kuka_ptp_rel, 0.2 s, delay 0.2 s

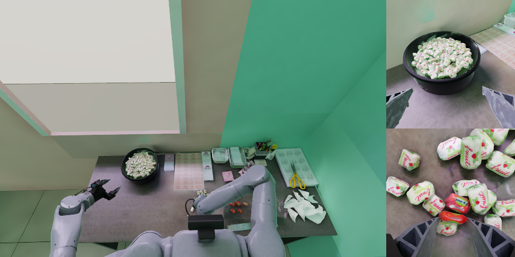R joints -7 -71 -39 -115 137 23 -53, 213 -21 22, 0 0 -100, 70 -71 0, 31. L joints 153 -21 -139 -84 -54 4 -51, 360 493 202, 70 -41 -58, -52 -86 -2, 83. Camera -56 46 1220, 63 -2 -77, -2 -100 1

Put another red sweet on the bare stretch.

R: PTP_REL {A1 0.93, A2 0.33, A3 0.37, A4 -0.66, A5 1.18, A6 0.56, A7 -0.03}
R: GRIP(0.0)
